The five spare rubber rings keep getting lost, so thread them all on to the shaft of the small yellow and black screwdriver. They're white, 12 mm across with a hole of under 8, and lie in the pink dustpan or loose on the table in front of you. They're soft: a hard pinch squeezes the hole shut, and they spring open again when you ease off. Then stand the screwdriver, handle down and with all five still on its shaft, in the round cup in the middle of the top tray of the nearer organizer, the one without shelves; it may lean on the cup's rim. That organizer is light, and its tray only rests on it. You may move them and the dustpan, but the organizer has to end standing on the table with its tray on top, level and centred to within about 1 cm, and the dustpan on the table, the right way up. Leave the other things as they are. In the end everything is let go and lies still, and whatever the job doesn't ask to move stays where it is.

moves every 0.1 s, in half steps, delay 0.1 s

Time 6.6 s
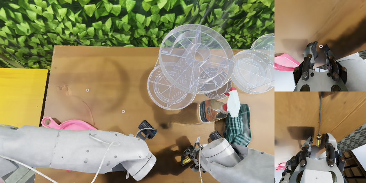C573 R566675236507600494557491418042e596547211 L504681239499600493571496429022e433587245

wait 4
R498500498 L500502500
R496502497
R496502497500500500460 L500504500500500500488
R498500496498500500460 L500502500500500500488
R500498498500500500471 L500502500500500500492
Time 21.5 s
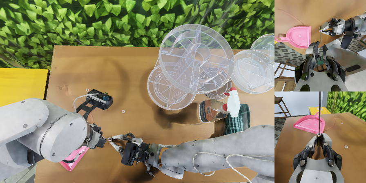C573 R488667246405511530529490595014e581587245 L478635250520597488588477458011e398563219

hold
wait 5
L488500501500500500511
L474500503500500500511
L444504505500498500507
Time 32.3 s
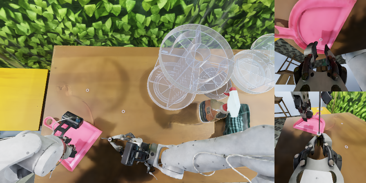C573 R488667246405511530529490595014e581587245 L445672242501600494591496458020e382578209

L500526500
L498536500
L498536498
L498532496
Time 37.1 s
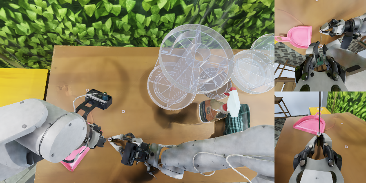C573 R488667246405511530529490595014e581587245 L479635251520597489588477459010e398563219

L502520498
L502522498
L504530498e505500505
L503534496e505502507
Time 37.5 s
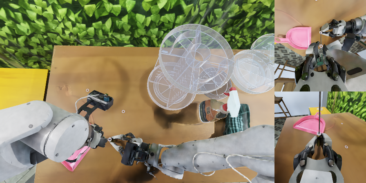C573 R488667246405511530529490595014e581587245 L479638251521597489588477459010e398564220

L505544493
L507552495
L507556493
L509554495
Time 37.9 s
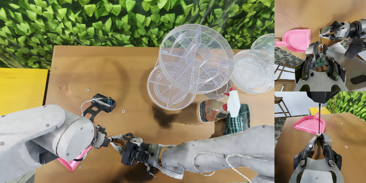C573 R488667246405511530529490595014e581587245 L481647250521597490588477459010e399566222

L507542495
L503530496
L500514498
L500508498
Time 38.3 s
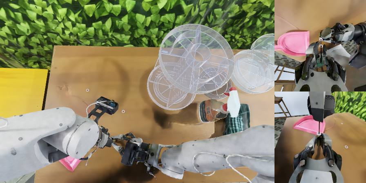C573 R488667246405511530529490595014e581587245 L482653250520597489588477459010e400568225

L500504498
L500504498
L500504498
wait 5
L498496500500500500512
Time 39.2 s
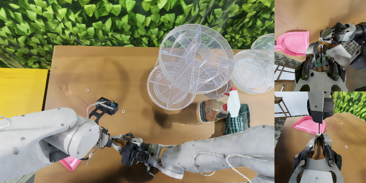C573 R488667246405511530529490595014e581587245 L482654250520597489588477459010e400569225

L498490500500500500512
L492464503500500500508
L489440505
L492416515
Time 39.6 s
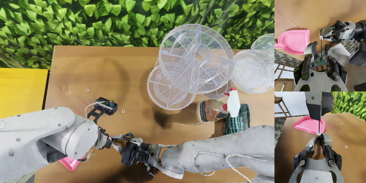C573 R488667246405511530529490595014e581587245 L480648249519597488588477459021e400566224

L492404519
L512426545
L530454565
L543506575502496504500
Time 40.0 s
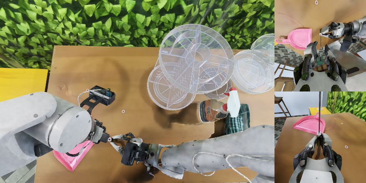C573 R488667246405511530529490595014e581587245 L481635255520597489588477459021e402562222

L550544579503492508500
L544584567502488514500
L537602558500484518500
L532610548500484518500
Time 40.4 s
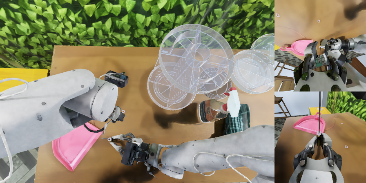C573 R488667246405511530529490595014e581587245 L491648271512599493593486466021e419566234

L530610547502484518500e577562551
L520598532500490514500e557560537
L516586518499494508500
L507556509
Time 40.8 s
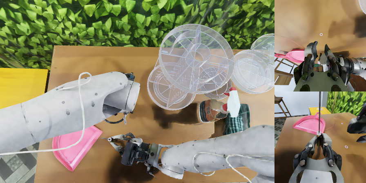C573 R488667246405511530529490595014e581587245 L495666278503600494596496473021e431574242

L502534502
L500512502
L500504502
hold
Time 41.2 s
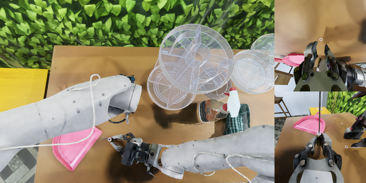C573 R488667246405511530529490595014e581587245 L496672279502600494597497474021e433579243

hold
L500506502
L500512502
L500526500
L500534502
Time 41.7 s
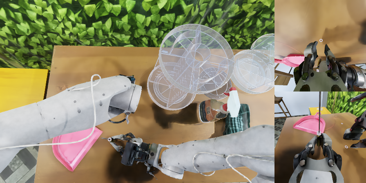C573 R488667246405511530529490595014e581587245 L496675279502600495597497474021e433580244

L500536500
L500532500
L500520500
L500510500e508492499
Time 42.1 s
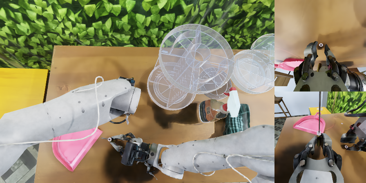C573 R488667246405511530529490595014e581587245 L496680279502600494597497474021e434583245

L500502502500500498488e508488499
L498500502500500500488
L498500500500500500492
hold
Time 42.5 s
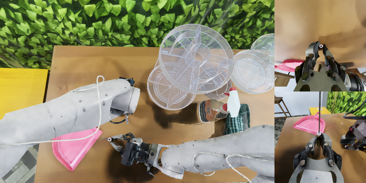C573 R488667246405511530529490595014e581587245 L496681279503600494597496475009e435582245

hold
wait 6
L500492500
L500482500
L500454498
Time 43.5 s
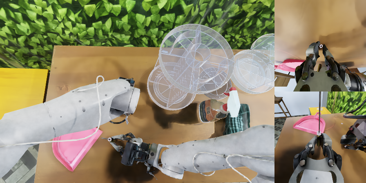C573 R488667246405511530529490595014e581587245 L496680279503600494597496474008e434580244

L500428496
L495402489501504494500
L487392479499508490500
L480388468498512486500
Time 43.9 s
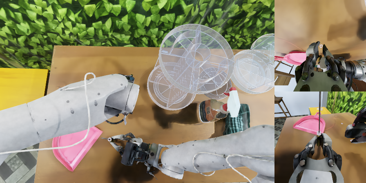C573 R488667246405511530529490595014e581587245 L494663276506600493596493472008e428572240

L477388460500514484500
L474392455500514484500
L474394455498514484500
L470416449498512486500
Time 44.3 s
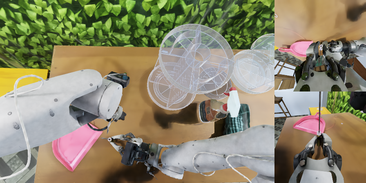C573 R488667246405511530529490595014e581587245 L489644268514598491592483463008e416563232

L467438448501508490500e432492454
L464470440499506494500
L464490440
L470502449
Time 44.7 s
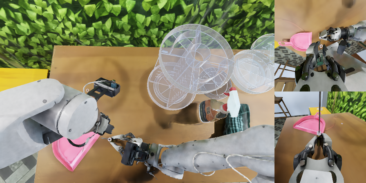C573 R488667246405511530529490595014e581587245 L483634257520597489588477459008e404561223

L477502462
L485502478
L493500489
L498500496
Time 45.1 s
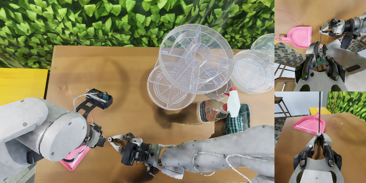C573 R488667246405511530529490595014e581587245 L478635251520597489588477458008e398562219

hold
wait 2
L500502500
L500504500
L502510500
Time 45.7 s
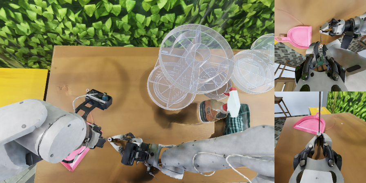C573 R488667246405511530529490595014e581587245 L478635250520597489588477458008e398562218

L502516500
L502520500
L502520498
L504526498
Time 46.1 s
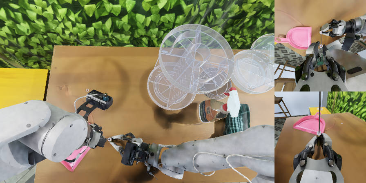C573 R488667246405511530529490595014e581587245 L479637251521597489588477459008e398563219

L506532497
L507542495
L507550495
L509552493
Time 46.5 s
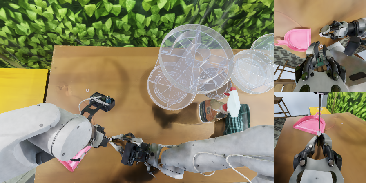C573 R488667246405511530529490595014e581587245 L480645251521597490588477459008e399565222

L509552495
L505538495
L503526496
L502512498
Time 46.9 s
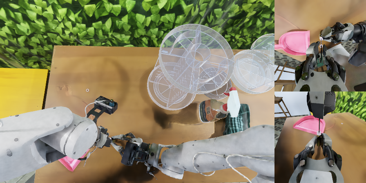C573 R488667246405511530529490595014e581587245 L482652250521597489588477459008e400568225

L502508498
hold
hold
hold
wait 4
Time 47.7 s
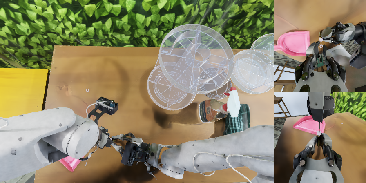C573 R488667246405511530529490595014e581587245 L482653250520597489588477459008e400569225

L498494500500500500513
L498488500500500500513
L492458503500500500509
L489432505
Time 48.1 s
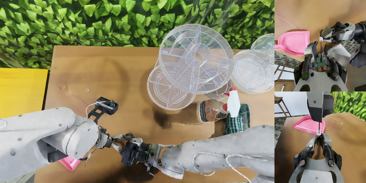C573 R488667246405511530529490595014e581587245 L481652249520597488588477459020e400568224

L486406514
L482394516
L473422542
L467456562
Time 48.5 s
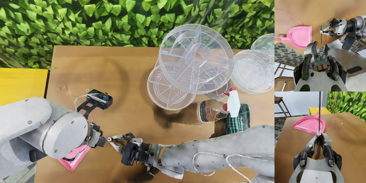C573 R488667246405511530529490595014e581587245 L477633253520597489588477458021e399563220

L456510586500498502500
L452544603501498506500
L450572601499496510500
L454580598501498512500
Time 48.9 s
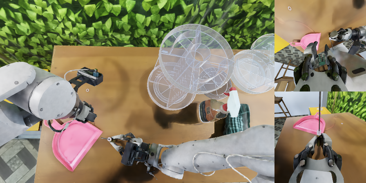C573 R488667246405511530529490595014e581587245 L469638270518598490588480458021e401564223

L455584596502498514500
L455586596502498516500
L457586594502498514500
L457586590502498514500
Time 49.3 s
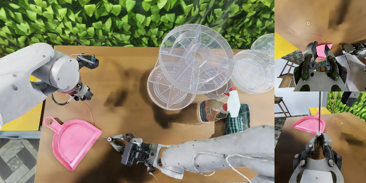C573 R488667246405511530529490595014e581587245 L460654290508599493590490458021e409571232

L466582567501498510500
L479576545501500506500
L490556519
L497538504
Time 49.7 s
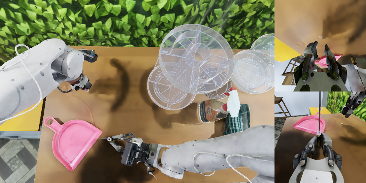C573 R488667246405511530529490595014e581587245 L454669303502600494591496458021e417579239

L500516500
L500506500
hold
hold
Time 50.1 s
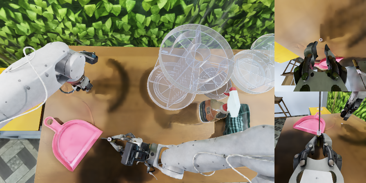C573 R488667246405511530529490595014e581587245 L454672303502600494591496458021e418582240

hold
L500506500
L498512500
L498526500
L498534500
L500536498
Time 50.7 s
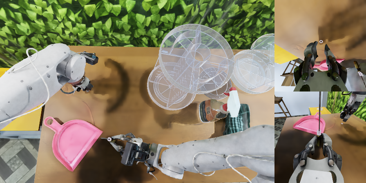C573 R488667246405511530529490595014e581587245 L454676303502600494591496458021e418583241

L500532498
L500520498
L500512498
L500504502500500502488
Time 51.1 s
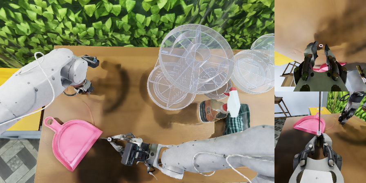C573 R488667246405511530529490595014e581587245 L454681303502600494591496458021e418586242

L500502500500500502488
L500502498500500500493
hold
hold
